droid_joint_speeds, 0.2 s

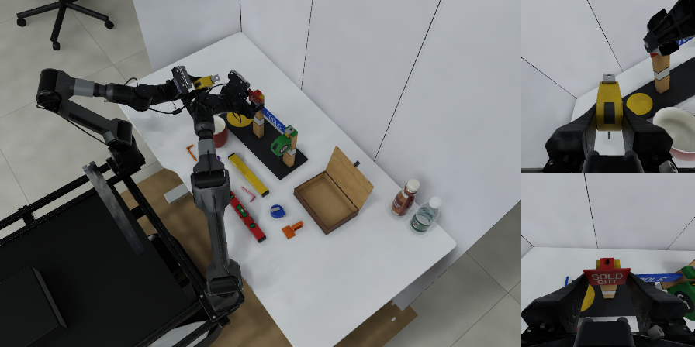R joints 65 125 -116 -57 62 77, 390 101 205, 86 5 -51, 6 -100 0, 61. L joints -30 52 -26 -91 -28 112, 293 259 194, 94 1 -35, -17 -86 -48, 30. Camera -151 -672 1291, 31 42 -85, 81 -59 0

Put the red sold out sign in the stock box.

[0.01, 0.02, -0.22, 0.08, 0.13, -0.18, 0.80, 0.00, 0.00, 0.00, 0.00, 0.00, 0.00, 1.00]
